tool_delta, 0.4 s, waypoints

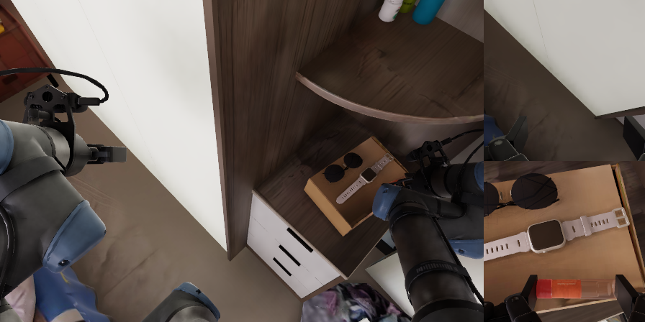R 447 855 390, -18 90 40, 91 0 42, 74. L -275 581 320, 2 88 48, 100 -1 -1, 88. Camera 996, 1 88 47, 100 -2 0

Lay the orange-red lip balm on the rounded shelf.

R515418394489508497460
